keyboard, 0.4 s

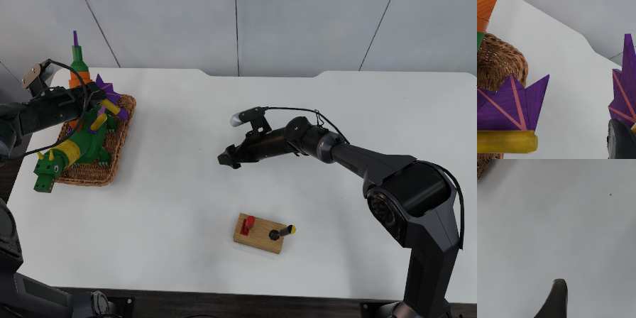R -31 740 381, -67 72 19, 66 46 59, 75. L -341 606 463, 38 59 72, 79 -61 8, 17. Camera 855, -2 90 44, 100 3 0

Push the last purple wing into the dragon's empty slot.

L> a109 r19 s13 i6 q9 j4 x17
